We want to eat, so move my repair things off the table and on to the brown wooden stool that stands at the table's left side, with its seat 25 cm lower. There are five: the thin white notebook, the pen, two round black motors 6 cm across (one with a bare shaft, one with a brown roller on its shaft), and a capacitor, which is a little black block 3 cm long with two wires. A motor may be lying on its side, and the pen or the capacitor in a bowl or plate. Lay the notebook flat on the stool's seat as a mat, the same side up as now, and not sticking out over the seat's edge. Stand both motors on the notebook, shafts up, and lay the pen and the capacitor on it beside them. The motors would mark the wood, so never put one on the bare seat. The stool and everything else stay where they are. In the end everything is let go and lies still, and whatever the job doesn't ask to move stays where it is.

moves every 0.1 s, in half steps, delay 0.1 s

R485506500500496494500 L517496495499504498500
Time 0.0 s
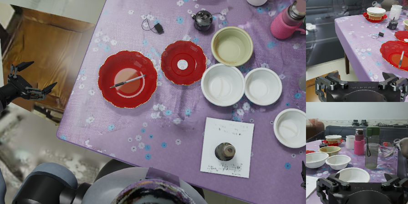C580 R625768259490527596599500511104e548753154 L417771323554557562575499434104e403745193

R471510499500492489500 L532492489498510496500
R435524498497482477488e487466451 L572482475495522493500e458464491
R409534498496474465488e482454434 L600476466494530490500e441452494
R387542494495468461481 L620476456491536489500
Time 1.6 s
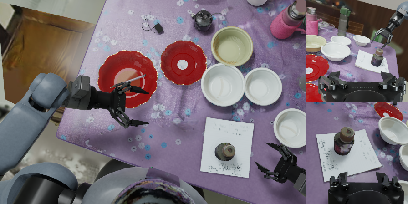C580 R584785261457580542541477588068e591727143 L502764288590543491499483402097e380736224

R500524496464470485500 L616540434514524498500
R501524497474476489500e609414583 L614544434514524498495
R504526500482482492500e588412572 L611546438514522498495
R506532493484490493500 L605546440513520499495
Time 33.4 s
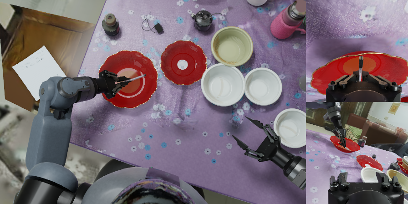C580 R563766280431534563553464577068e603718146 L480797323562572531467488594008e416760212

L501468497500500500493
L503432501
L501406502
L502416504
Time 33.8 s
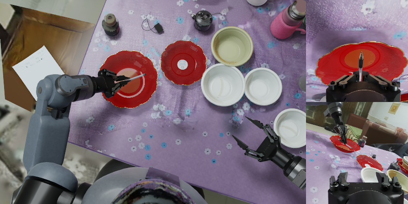C580 R563766280431534563553464577068e603718146 L480786323562572530466490594008e414759214

L503442503
L502474499
L501490502
hold
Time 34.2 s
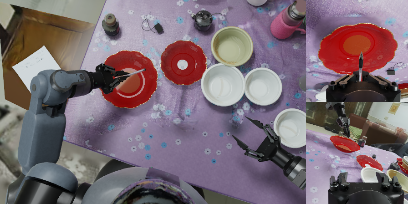C580 R563766280431534563553464577068e603718146 L480779323562572531467488594008e412759218

hold
L483500505503498503493
L465500510509496505493
L425500522517490510493
L396500531525484514493
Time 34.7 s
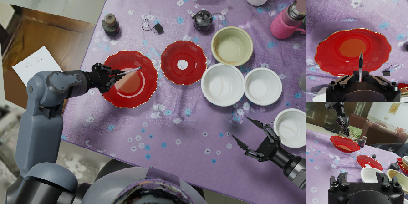C580 R563766280431534563553464577068e603718146 L475778325559572536465483592008e411758215

L377504537528480517493
L372506537529480518493
L366512537529480518493
L367518535529480518493
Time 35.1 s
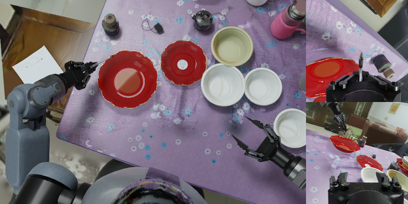C580 R563766280431534563553464577068e603718146 L450778334545568558457459580008e413755203

L368534532529480518493
L372546530528480517493e532492457
L377566526510482503493
L382578522493486492493
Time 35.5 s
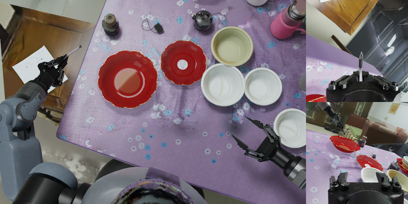C580 R563766280431534563553464577068e603718146 L424784341529558576453439564008e418754195

L386586527487488488493
L394598521483488485493
L402608518482490483493e495526573
L405612517483490485493e506530584
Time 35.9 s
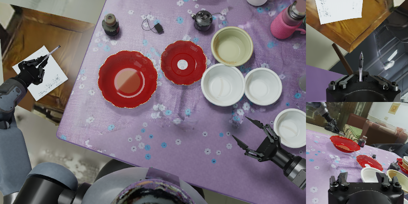C580 R563766280431534563553464577068e603718146 L400804347529563573443450565008e412756207

L410614517483488485493
L409614515482490483493
L422616510482490483493e492510598
L436620507483490485493e506510605
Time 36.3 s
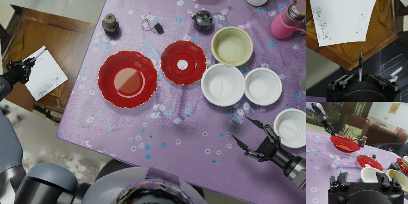C580 R563766280431534563553464577068e603718146 L384822350530567568435462566008e410759222

L470624506486490482493
L482628499485490484493
L499614492487494490493
L505592491491496493493e500492563
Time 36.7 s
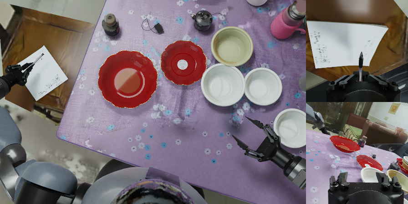C580 R563766280431534563553464577068e603718146 L377846352532570564428474565008e409759239

L504562494496498495493e501492549
L504540498
L498526496
L501518497
